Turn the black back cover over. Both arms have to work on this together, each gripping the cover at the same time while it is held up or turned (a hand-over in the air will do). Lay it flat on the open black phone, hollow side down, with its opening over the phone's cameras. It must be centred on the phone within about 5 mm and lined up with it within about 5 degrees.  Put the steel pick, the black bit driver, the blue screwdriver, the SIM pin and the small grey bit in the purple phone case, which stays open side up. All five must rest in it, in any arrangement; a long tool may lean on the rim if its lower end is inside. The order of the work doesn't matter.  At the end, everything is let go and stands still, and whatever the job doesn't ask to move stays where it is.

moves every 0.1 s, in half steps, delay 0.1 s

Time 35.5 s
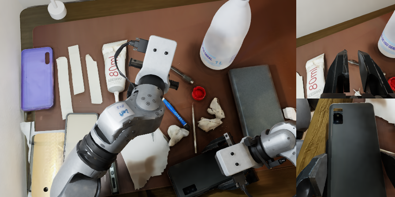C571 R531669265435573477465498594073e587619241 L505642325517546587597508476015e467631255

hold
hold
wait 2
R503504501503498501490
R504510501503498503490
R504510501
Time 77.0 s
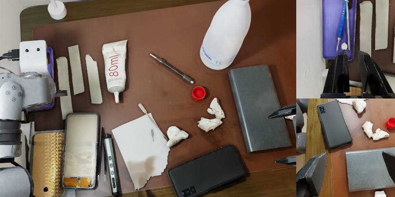C571 R558648278430572498494497600079e592597237 L444657311481590540598514515015e445613253

L575498503516518503500
L582500501518518503500
L583498497521516500500
L583500490520514496500
L580500489519512494500
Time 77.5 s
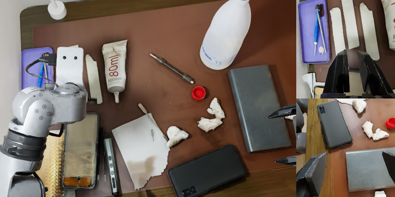C571 R558648278430572498494497600079e592597237 L459658310484584551599517504015e447621251

L581500484519510494500e528554483
L579504477518508492500e533558477
L570502477519506494500
L559498475519504494500
L567504468518504492500
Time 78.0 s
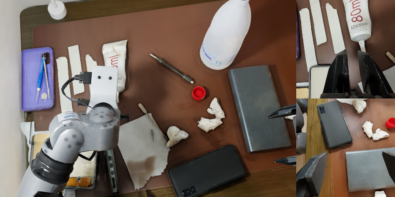C571 R558648278430572498494497600079e592597237 L477659305493578562599510498015e452632246

L566506464517504493500
L565506460516502491500
L559506456513502489500
L557506454511502490500
L540502468510500493500
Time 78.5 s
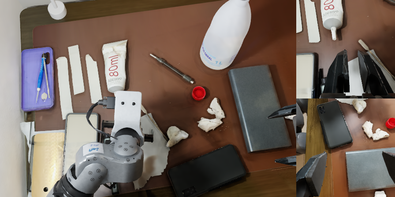C571 R558648278430572498494497600079e592597237 L490662296500573569600503497015e457640239

L533502471506500494500
L528504470504500492500
L530504469504500492500
L525504473504500492500
L522502476503500495500
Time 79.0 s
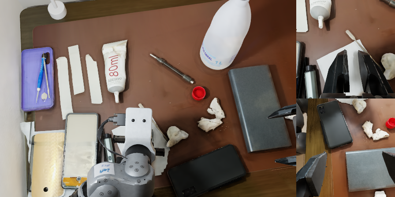C571 R558648278430572498494497600079e592597237 L495663291503570571600499497015e460644233

L520502479503500495500
L520502479e521514474
L520502479503500495500e522514472
L519502481
L514500485503500495500
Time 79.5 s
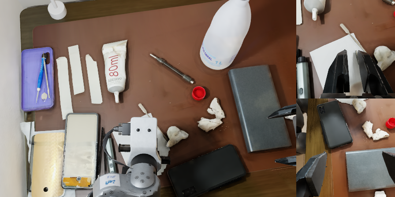C571 R558648278430572498494497600079e592597237 L498663287503569572600497498015e463646229

L515500487
L513500489
L512500492
L511500490
L510502491
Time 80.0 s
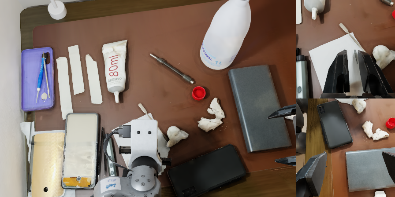C571 R558648278430572498494497600079e592597237 L498663286504568573600496498015e463646228

L508500493
L505500496
hold
hold
hold
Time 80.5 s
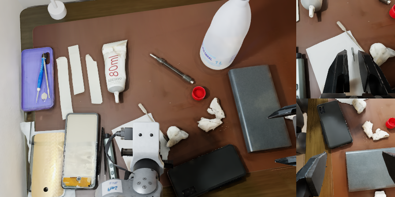C571 R558648278430572498494497600079e592597237 L499663285505568573600495498015e464647227

hold
L503514503499500503500
L504528507495500504500
L502538508493500504500
L502538508493500504500
L502532508
L501526508
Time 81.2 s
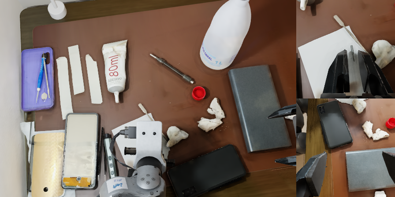C571 R558648278430572498494497600079e592597237 L500669286504571571600496498015e464647227

L501522508
L500522506
L499516504
L498508501
L497506499499500503486
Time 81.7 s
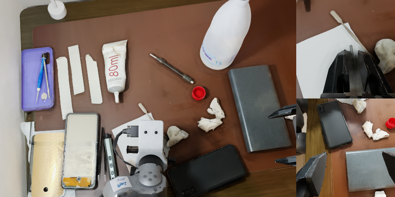C571 R558648278430572498494497600079e592597237 L501673288504571571600496498015e465647227

L497506499498500501486
L497506499
L497506499
L497506499
L497506499
L497502499
L497496497
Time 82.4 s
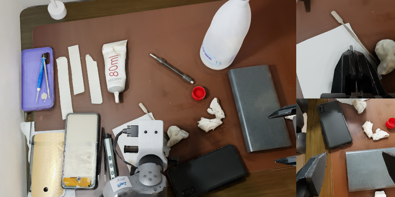C571 R558648278430572498494497600079e592597237 L501673288504570571600496498004e465647227

L497480497
L497466497
L503442501
L506426504e533502519
L505444503e531504511
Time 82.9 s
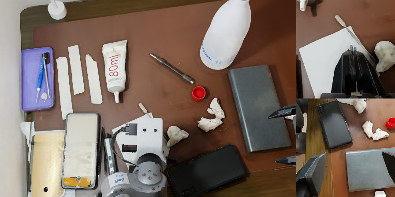C571 R558648278430572498494497600079e592597237 L500668287503572569600498498004e465647229

L501470502
L496490501
L504490501
L506490500
L506490500
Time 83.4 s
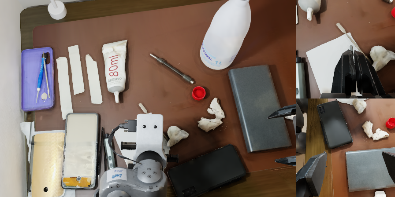C571 R558648278430572498494497600079e592597237 L500663288503572570600498498004e469647230

L504494501
L503496501
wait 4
L473494515506496498498
L448490529509492495498
L429488540512490492498
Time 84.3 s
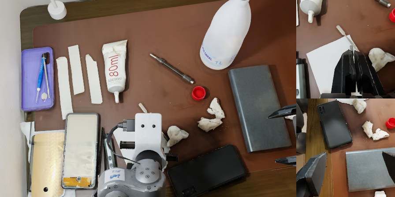C571 R558648278430572498494497600079e592597237 L498662289504570571600496499003e467647230

L427488542512488492498
L424488543510486493498
L419490543509484495498
L412496541508482498498
L412498539506480500498
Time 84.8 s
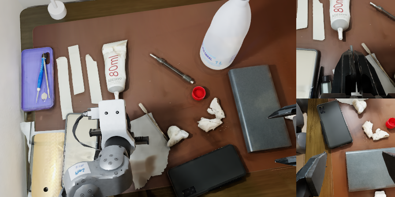C571 R558648278430572498494497600079e592597237 L484660297503565576599489506003e458644229

L410500539506478500498
L409502538505478503498
L404502535504478505498
L403502533504478507498
L400504530503476510498
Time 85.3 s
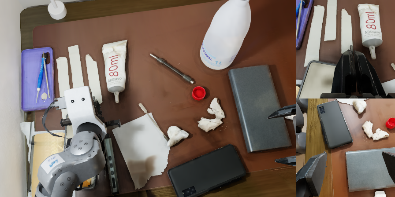C571 R558648278430572498494497600079e592597237 L467661304493563578598488518003e452641229

L400504528502474512498
L411502522502478512498
L409504519500478515498
L403506518499476517498
L425502514500482513498
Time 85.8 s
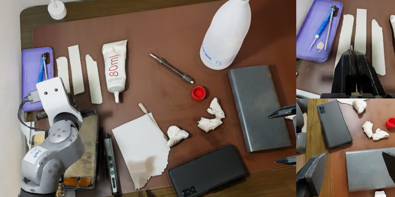C571 R558648278430572498494497600079e592597237 L451663309479562576595494532003e449639231

L425504507499482515498
L418504507499480517498
L425514507499482517498
L445528505500488513498
L463528501501492510498
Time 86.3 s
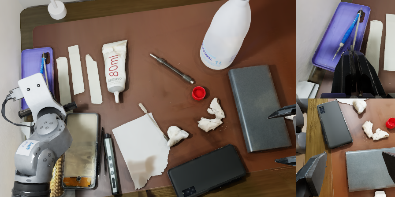C571 R558648278430572498494497600079e592597237 L438667311466561571591502542003e448637233

L475526502502496508498
L483514499500496506498
L484502501499496504498
L485496500
L487494500
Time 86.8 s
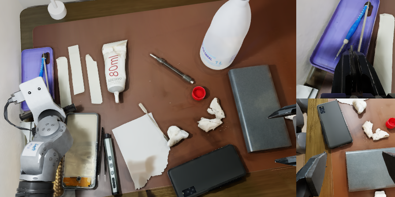C571 R558648278430572498494497600079e592597237 L437671311464561571590503544003e449638233

L487494500501498504514
L490494501501498504510
L492486502501500504506
L496480501
L501458502
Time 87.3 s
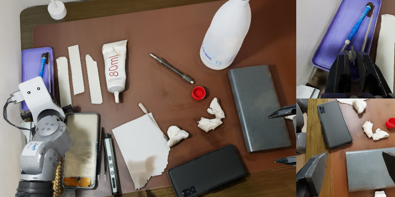C571 R558648278430572498494497600079e592597237 L436671311463560570590504544013e449638234

L501438502
L511426501502498499510
L516422499502498499510
L524428496500500500505
L530438497
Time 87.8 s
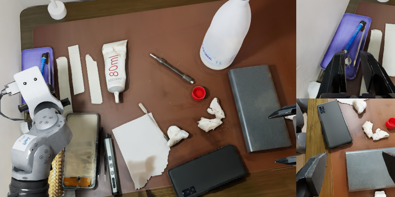C571 R558648278430572498494497600079e592597237 L439658312461559571589505545022e448636236

L522464497
L508484498
L497494499
L498496501
L498496501
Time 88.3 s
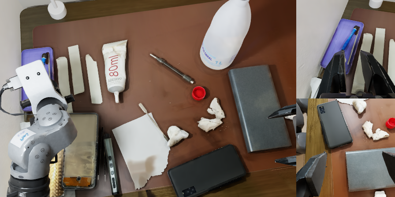C571 R558648278430572498494497600079e592597237 L442652311462560570590506544022e449635238

L498494501
L498496501
hold
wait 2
R487502525505516503460
R472504551508532504460
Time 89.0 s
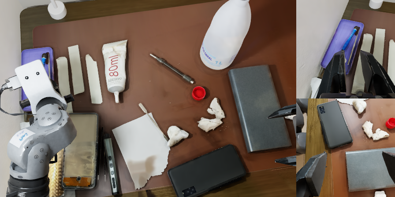C571 R558648279430572499496497600072e592597237 L442652311462560570590505544022e449635238

R461506567506542506460
R457512568504542507477
R473512540501528504489
R472520536497526503500
R465522547499530503500
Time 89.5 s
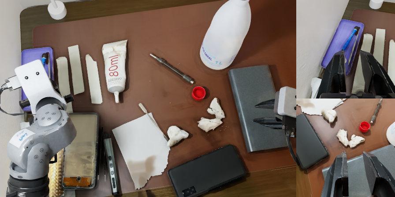C571 R551649292430568522522491597023e592600240 L442652311462560570590505544022e449635238

R466522545499528503500
R465532536494526500500
R457532541493526498500
R450532546495526497500
R449540537494524494500
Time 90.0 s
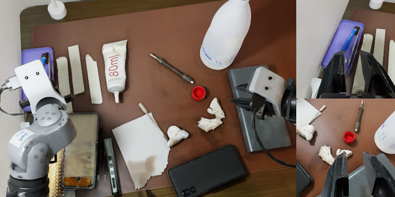C571 R541653304434566536542492591022e589608247 L442652311462560570590505544022e449635238

R445540537494522489500
R445536537496518487500
R443534533496516482500
R447530532500514481500
R455524529504512480500
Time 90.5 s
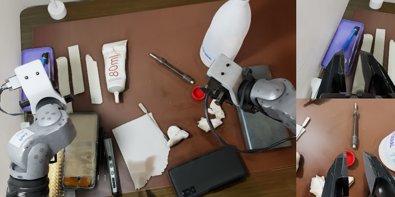C571 R527660313444571543555493583022e580618258 L442652311462560570590505544022e449635238

R467518523505508482500
R473510521507506483500
R476502522509504482500
R477498520510502484500
R480496517509502489500
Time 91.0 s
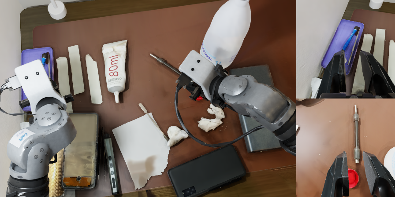C571 R519664317455576548558484580022e571622265 L442652311462560570590505544022e449635238

R483494514510502491500
R482492516510500491500
R482490516510500491500
R482492516510500491500
R483490514508500493500
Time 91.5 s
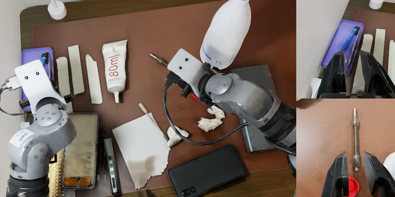C571 R516665319461577551559478578022e567623268 L442652311462560570590505544022e449635238

R489490510507498496500
R492488509508498498500
R492488509506498500500
R492486507506498500500
R492486507506496500500
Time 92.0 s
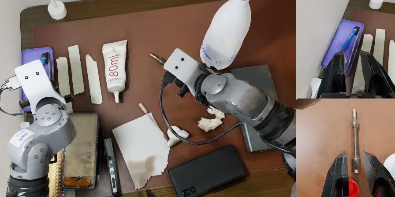C571 R516665320464577552559476577022e565623268 L442652311462560570590505544022e449635238

R491488505506496500500
R493492504e494506500
R494496502
hold
hold
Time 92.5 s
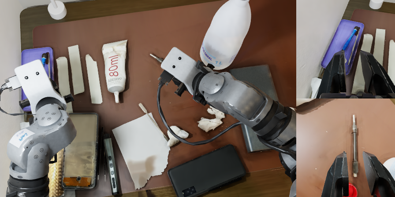C571 R514663321463576553557474578022e564624269 L442652311462560570590505544022e449635238

hold
hold
hold
hold
hold
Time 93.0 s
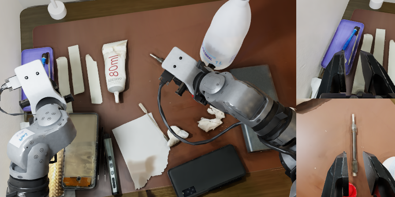C571 R514663321463576553558474577022e564624268 L442652311462560570590505544022e449635238

hold
R503514503500504500500
R505528509500508500500
R507536515500510500500
R509536516499510498500
R510532511499506498500
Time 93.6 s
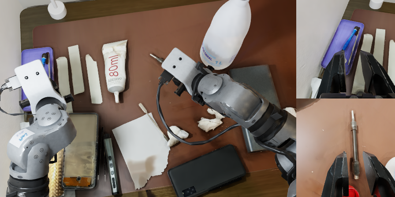C571 R515667322464576554561475575022e563626268 L442652311462560571590505544022e449635238

R509528508
R506524506
R502524506
R501516504
R503510501
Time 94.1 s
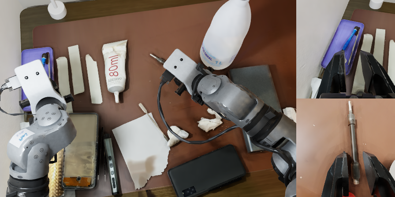C571 R516673324466576555563475574022e562627267 L442652311462560571590505544022e449635238

R499504498499500498478
R499504498499500498478
R501504497499500498489
R501504497499498498489
R501504497499498498489
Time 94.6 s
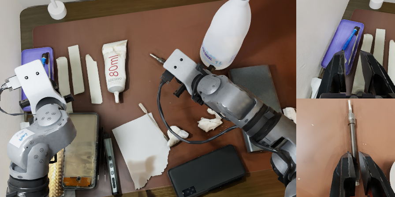C571 R516673324466576555563474573011e561627267 L442652311462560571590505544022e449635238

R501500497
R501496497
R501480497
R500464500
R499442503
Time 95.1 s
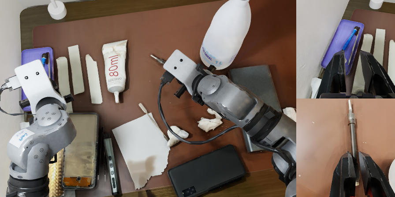C571 R517672323467577554562474574011e562626268 L442652311462560571590505544022e449635238

R496426508
R497446505
R497470503
R497486505
R498486507
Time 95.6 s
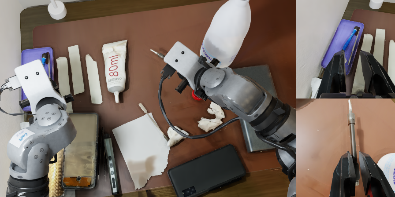C571 R517664323467578554561474575011e563623270 L442652311462560571590505544022e449635238

R498488507
R498488507
R498490507
R497492505
R499496503
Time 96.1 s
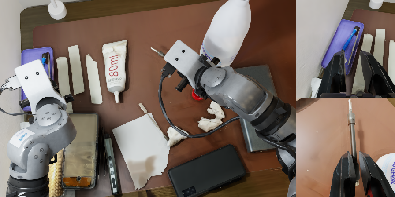C571 R516663324467577555562474574011e563623270 L442652311462560571590505544022e449635238

hold
hold
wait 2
R479494498499490503490 L525494492506510511500
R456486495498480507490 L550490486511520520500
R443484491496470508490 L567486481513528527500
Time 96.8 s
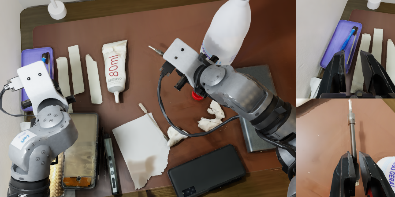C571 R514661324463576554560475576011e562622270 L444651311463558573591507541022e449636237

R443488487495466504490 L570484482514528529500
R448488487498462501490 L570486484512530532500
R451488486498462501490 L568490484510528532500
R457490482497460499490 L568494484508528531500
R458490482499460496490 L566496483508528531500
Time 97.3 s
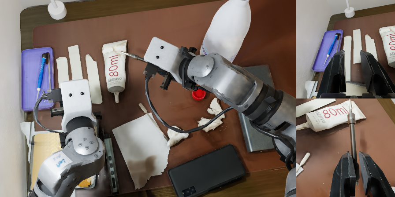C571 R501656321447574540538478590011e559617275 L460648307470543585595524522022e449638233

R465492482500458494490 L562498482505528530500
R469492483499458492490 L558500484503528530500
R475494481499458490490 L555502489501528529500
R479496481498460488490 L551502490501528529500
R484500482498458488490 L548506491498526528500
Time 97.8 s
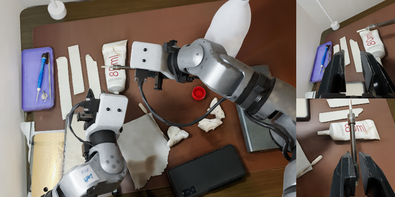C571 R494652317439576522507478597011e556612278 L473647304481534592590543502022e449637234

R489500485500460485490 L545506490498526528500
R496502489501460483490 L542506493496526527500
R500502487501460483490 L542506493495526525500
R508504491502462480490 L536508495495526525500
R511504494502464480490 L530510497495524523500
